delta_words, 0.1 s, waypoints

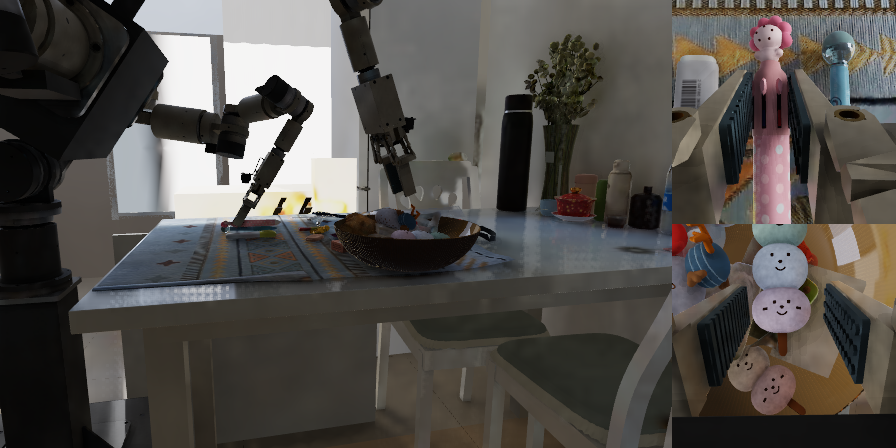R 114 65 745, 32 94 10, 31 0 -95, 37. L -240 174 1061, -51 85 -12, -23 0 97, 16. Camera 214, 0 17 99, 100 0 0

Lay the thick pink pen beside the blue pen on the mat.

R right 0 tipaway 0 close 1 L left 1 down 11 tipaway 0 close 15
